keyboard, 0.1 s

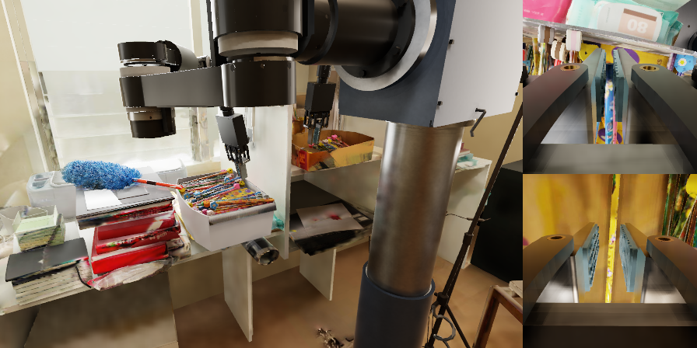R 191 241 1084, -7 99 13, 88 1 47, 17. L -65 324 942, 17 97 14, 64 0 -77, 5. Camera 517, 0 33 95, 100 0 0

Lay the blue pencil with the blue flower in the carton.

R> z3 L> a2 r5 s1 q1 x5
